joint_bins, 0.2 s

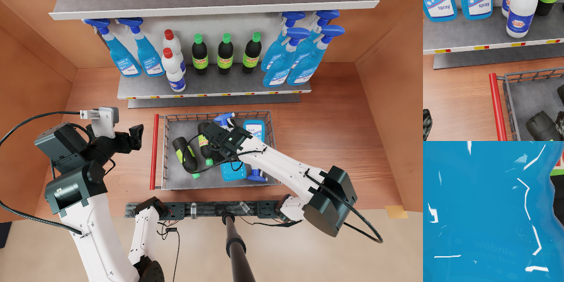R joints 48 96 70 -64 7 39, 214 -44 114, 9 -7 -99, 16 -98 9, 88. L joints 26 53 63 -52 27 21, 270 297 310, 80 -12 -59, -13 -99 2, 92. Camera 64 27 792, 30 1 -95, -2 -100 -1

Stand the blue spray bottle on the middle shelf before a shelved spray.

128 128 130 127 128 128 132 128 128 128 128 128 128 255
